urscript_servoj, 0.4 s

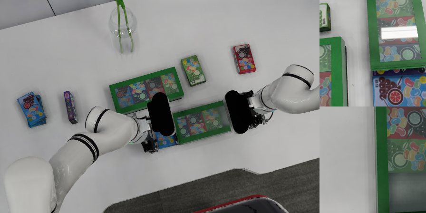R joints 42 88 -155 -65 -114 -45 136, 338 -244 21, 13 4 -99, 99 0 13, 60. L joints -64 -114 153 39 94 41 -127, 342 21 20, 6 -27 -96, -100 2 -7, 30. Camera 130 57 1077, 26 -7 -96, -27 -96 0
servoj([0.7319, 1.5315, -2.7128, -1.1302, -1.9856, -0.7800, 2.3664]) # right
rq_move(4) # right
servoj([-1.1162, -1.9835, 2.6787, 0.6734, 1.6482, 0.7230, -2.2095]) # left
rq_move(131) # left

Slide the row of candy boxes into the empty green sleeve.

rq_move(2) # right
servoj([-1.1381, -2.0139, 2.6708, 0.6376, 1.6444, 0.7260, -2.2074]) # left
rq_move(137) # left
